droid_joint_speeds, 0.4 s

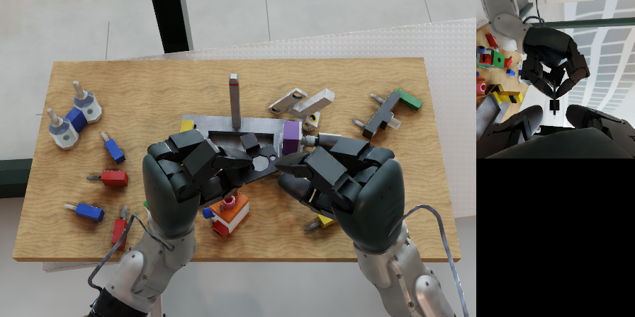R joints -7 -27 15 -34 -42 -10 -27, 244 -28 304, 40 91 -15, 9 12 99, 25, tips -26 62 123, -24 94 121, -53 37 50. L joints -15 20 -24 -13 42 -18 50, 263 10 295, 35 -93 10, 6 13 99, 2, tips 14 77 114, 18 87 113, 49 35 46. Camera 1 3 803, 46 3 -89, 1 -100 -3

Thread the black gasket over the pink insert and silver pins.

[-0.08, 0.08, 0.09, 0.05, -0.09, 0.06, 0.01, 0.77, 0.000, 0.000, 0.000, 0.000, 0.000, 0.000, 0.000, 0.000, 0.000, 0.00, 0.00, 0.00, 0.00, 0.00, 0.00, 0.00, 1.00, 0.000, 0.000, 0.000, 0.000, 0.000, 0.000, 0.000, 0.000, 0.000]
